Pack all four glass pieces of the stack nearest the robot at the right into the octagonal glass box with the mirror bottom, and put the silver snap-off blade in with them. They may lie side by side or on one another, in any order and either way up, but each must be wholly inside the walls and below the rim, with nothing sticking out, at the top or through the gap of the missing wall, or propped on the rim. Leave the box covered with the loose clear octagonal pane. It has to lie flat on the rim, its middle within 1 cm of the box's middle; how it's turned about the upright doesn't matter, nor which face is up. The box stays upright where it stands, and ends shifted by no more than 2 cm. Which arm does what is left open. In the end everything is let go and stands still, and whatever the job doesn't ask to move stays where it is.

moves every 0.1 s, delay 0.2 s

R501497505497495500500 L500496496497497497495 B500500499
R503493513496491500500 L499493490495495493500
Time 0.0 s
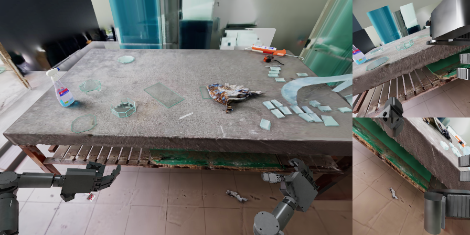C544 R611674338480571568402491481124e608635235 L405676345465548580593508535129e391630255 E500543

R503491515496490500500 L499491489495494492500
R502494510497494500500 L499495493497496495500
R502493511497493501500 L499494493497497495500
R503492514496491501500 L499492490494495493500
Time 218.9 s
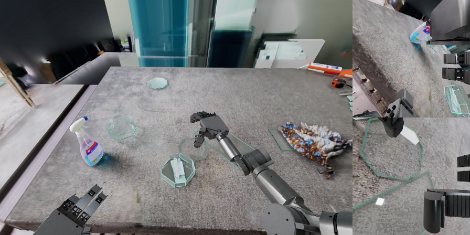C544 R529663393464593512480505402123e576614278 L427654299502590544516456588078e421615194 E500543

L499503498
L499502498
L499502498
L499502499
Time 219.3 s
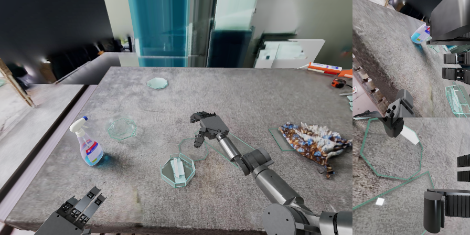C544 R529663393464593512480505402123e576614278 L427655298502590544515456589078e421615193 E500543

L499502499
L499501498
L499502498
L499502498
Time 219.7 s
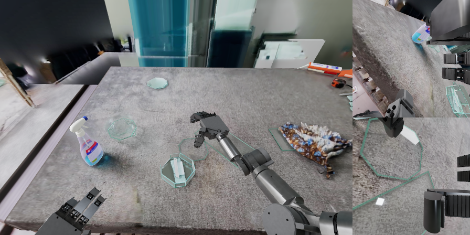C544 R529663393464593512480505402123e576614278 L426656297502590544515456589078e421615193 E500543

L499502498
L499502499
L499502498
hold
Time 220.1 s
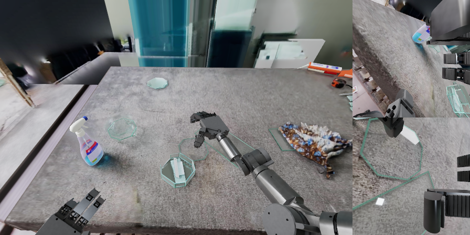C544 R529663393464593512480505402123e576614278 L426656296502590544515456589078e421615193 E500543

hold
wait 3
R501504501
R502510501
R502513501
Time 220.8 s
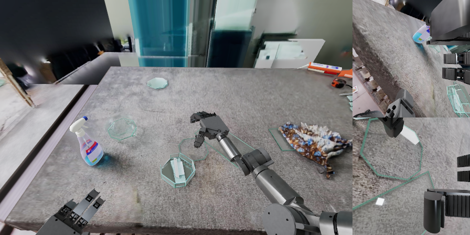C544 R529664392465593512480505402123e577613280 L426657296502590544515456589078e420615193 E500543

R502511502
R502510503
R503510503
R502512502
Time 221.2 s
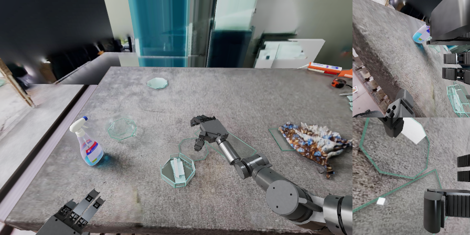C544 R530669393465593512481505402123e579609286 L426656296502590544515456588078e420615193 E500543

R502513501
R500510501
R499508500 L500502500
R499507500
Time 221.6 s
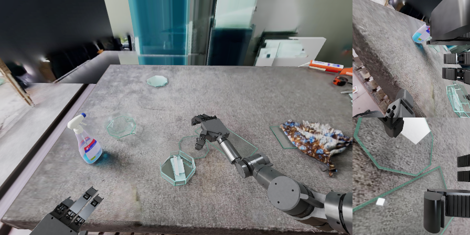C543 R533669387465593512481505402123e583608281 L428652289502590545515456588078e424614184 E500543

R499507501
R499505501
R500502500
hold
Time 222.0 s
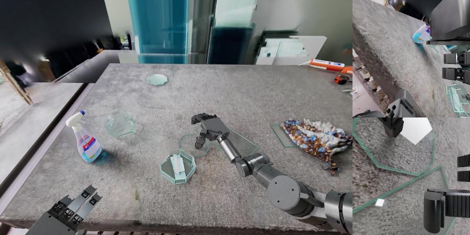C543 R531665392463592512481505402123e582606286 L428647292501590545514456589078e425611187 E500543

hold
R505502496
R509502492e494523472
R508504491
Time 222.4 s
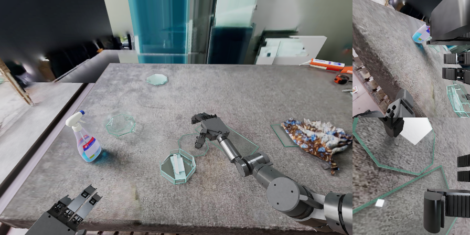C543 R531665392462592511481504402123e581608283 L428647292501590545514456589078e425610186 E500543

R508504491500499499500
R509503490500498499500
R509504491
R510505492
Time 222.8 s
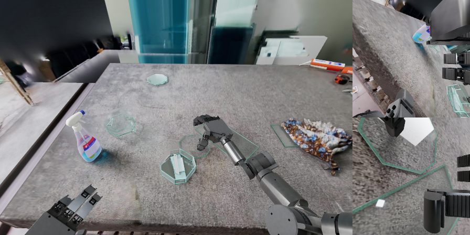C543 R535665388462592511483504402122e582615275 L428647292501590545514456589078e425610186 E500543

R511503491500499499500
R509503492
R510505492
R510503491500499500500
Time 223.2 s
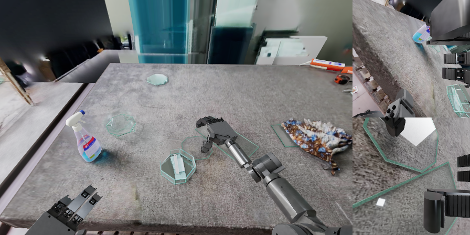C543 R538665385463592511484505401122e585620270 L428647292501590545514456589078e425610186 E500543

R509503492
R509503492500499499500
R510502491500498499500
R510503492
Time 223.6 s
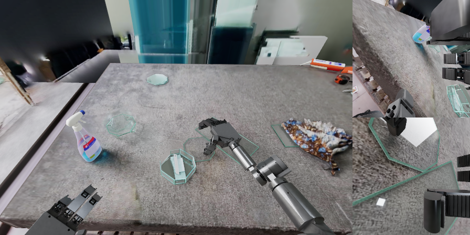C543 R541665382462592510485505401121e590623266 L428647292501590545514456589078e425610186 E500543

R510503491500499499500
R509502489500498499500
R509502488500497499500
R507503487500497499500
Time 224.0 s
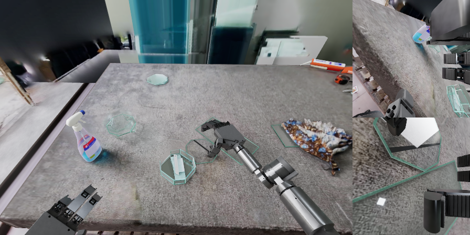C543 R545665378462592509488505401121e597625263 L428647292501590545514456589078e425610186 E500543

R504503486500497499500
R503502486500497499500
R503502487500497499500
R502503487500497500500
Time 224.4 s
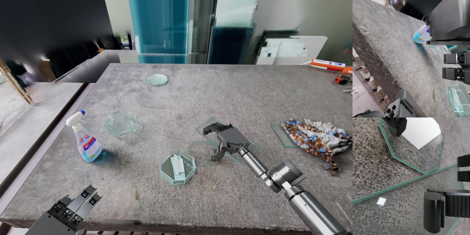C543 R547665373462592508492505400120e603627259 L428647292501590545514456589078e425610186 E500543

R502502486500497499500
R501502486500497499500
R502503486500497499500
R501502492
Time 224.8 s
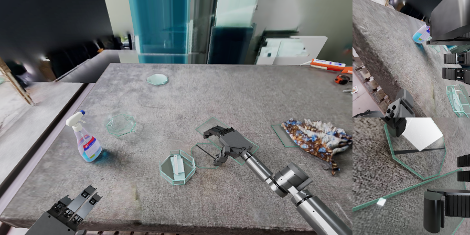C543 R548665367462592506497505400120e609628256 L428647292501590545514456589078e425610186 E500543

R501502492500499500500
R501502487500498500500
R500502485500497499500
R500502486500497499500
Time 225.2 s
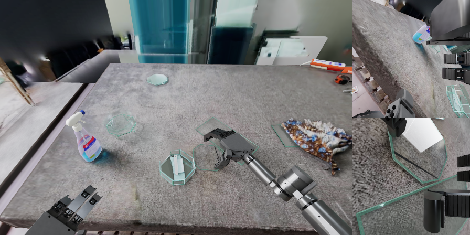C543 R548665363461592505499505400120e612628253 L428647292501590545514456589078e425610186 E500543

R500503490
R500503490500498500500
R500502487
R501502485500498499500
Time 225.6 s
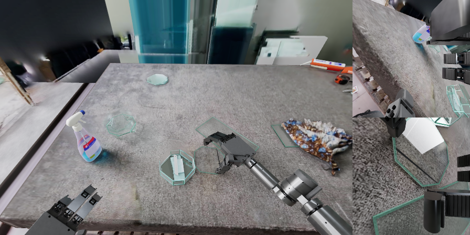C543 R548665357461592504503505400120e616629250 L428647292501590545514456589078e425610186 E500543

R500502485500497499500
R500501491
R499501491500498500500
R498501489500497500500
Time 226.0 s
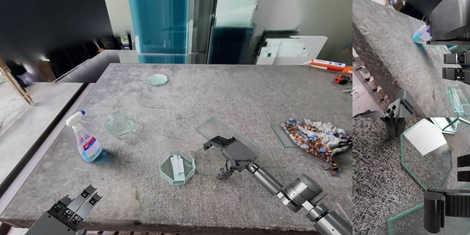C543 R548666352462593503506505400120e618629247 L428647292501590545514456589078e425610186 E500543

R499502490
R499502491500498500500
R499502491
R499501492500498500500
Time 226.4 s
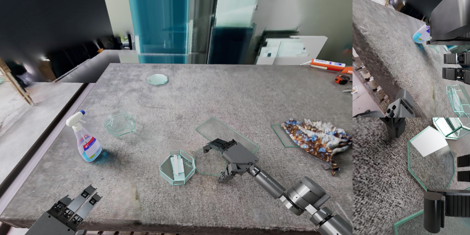C543 R548666348462592501510506401119e620629245 L428647292501590545514456589078e425610186 E500543

R499501494
R499502495500499499500
R498502494500498500500
R499502494
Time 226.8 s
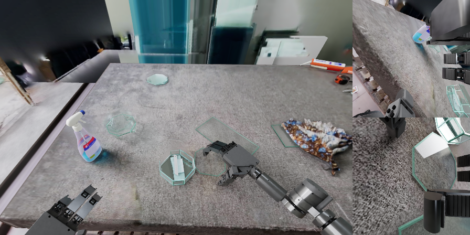C543 R547666346462592501512506401119e622628243 L428647292501590545514456589078e425610186 E500543

R500502495
R500502496
R499501496500499499500
R499501496
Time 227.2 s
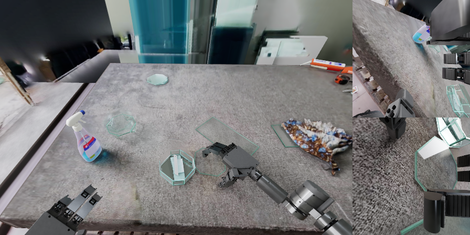C543 R547666344461592500513506401118e622628242 L428647292501590545514456589078e425610186 E500543

R500501496500499500500
R500502497
R500502497
R499501497500499500500
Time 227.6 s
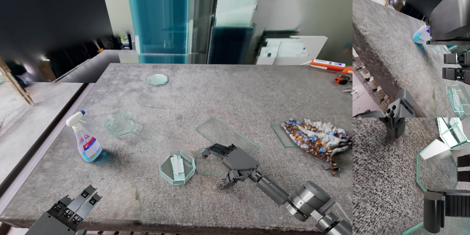C543 R547666342462592500515506401119e623628242 L428647292501590545514456589078e425610186 E500543

R499502497
R500502498
R500501498
R500501497500499500500
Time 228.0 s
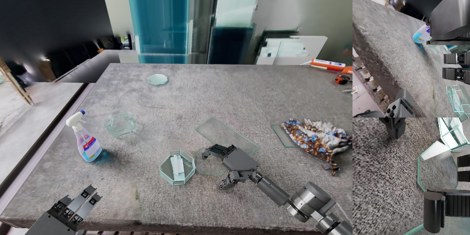C543 R546666341461592499515506401118e624628241 L428647292501590545514456589078e425610186 E500543

R500502497
R499502497
R499502497
R500501498499499499500
